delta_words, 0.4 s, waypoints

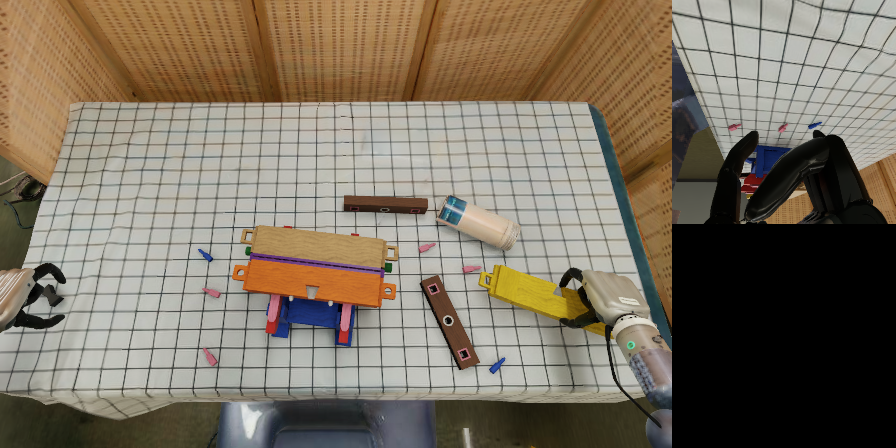R 432 759 141, -54 84 4, 24 11 96, 63, tips -26 91 122, -39 141 137, -40 85 90, -52 87 72, -66 87 59. L -499 697 138, 53 84 13, -18 -3 98, 57, tips 19 90 120, 39 136 139, 33 85 81, 45 87 64, 61 89 53. Camera 850, -1 93 38, 100 1 0

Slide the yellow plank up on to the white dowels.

R left 118 up 92 away 79 tipaway 6 ccw 1 tipleft 7 close 17 L left 85 down 73 away 26 tipaway 2 ccw 28 tipright 5 open 7t500500500r500500500
